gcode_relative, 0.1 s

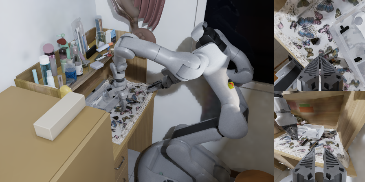R 346 -182 91, 82 21 -53, 25 -97 -1, 38. L 450 45 44, -5 -8 -100, 78 -63 1, 2. Camera -124 1236 1090, 31 -77 -56, -93 -37 0

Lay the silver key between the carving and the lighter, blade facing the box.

T1 G91 G1 X0.0 Y0.0 Z0.0 A0.0 B0.0 C0.0 S38.4
T2 G91 G1 X-0.4 Y0.6 Z-2.9 A-0.3 B0.1 C-0.2 S0.0
